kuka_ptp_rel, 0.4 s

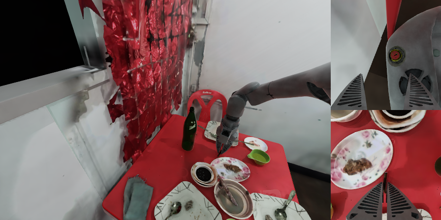R joints 51 -33 -143 -62 8 34 46, 564 -290 32, 1 0 -100, 56 83 1, 8. L joints 97 6 0 -103 0 45 0, 89 276 -303, 18 5 -98, -7 -100 -6, 119. Base. Camera 46 27 648, 84 0 -54, 0 -100 0

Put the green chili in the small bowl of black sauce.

R: PTP_REL {A1 3.45, A2 -1.43, A3 -0.51, A4 -4.38, A5 0.70, A6 -1.47, A7 1.59}
R: GRIP(5.9)
